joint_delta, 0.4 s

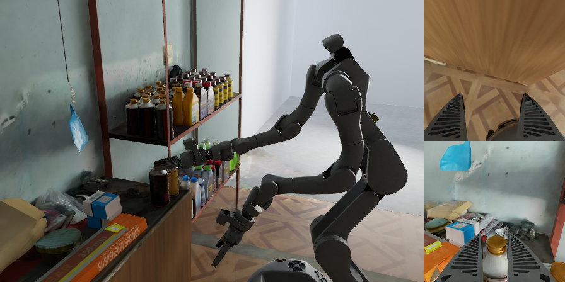R joints -34 -13 -32 -74 22 -2 -13, 766 -59 -48, 96 21 -20, 22 -98 0, 55. L joints 67 -1 1 -103 0 55 0, 447 216 -323, 51 -2 -86, -1 -100 2, 119. Base. Camera 282 1613 706, 12 -93 -34, -99 -13 0

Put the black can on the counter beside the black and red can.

R471475508421506460486502
